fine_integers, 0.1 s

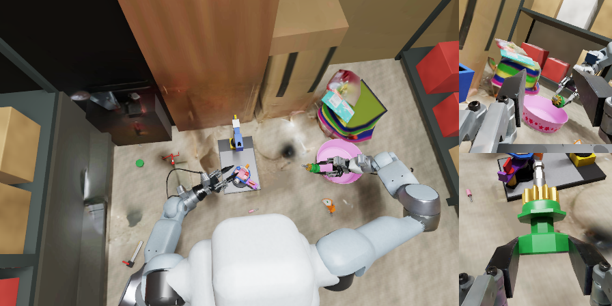R 385 -399 206, 18 77 -61, 97 -22 1, 42. L 376 1 359, 42 -89 16, -86 -34 39, 43. Camera 51 38 1493, 34 -2 -94, -11 -99 -1
38485,-39923,20592,-18835,-15025,-9377,4193,37613,113,35932,14496,-5494,13123,4253

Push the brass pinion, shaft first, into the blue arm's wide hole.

37929,-39271,22238,-18693,-14186,-10321,2784,37341,-2860,36018,14353,-5380,12373,4271
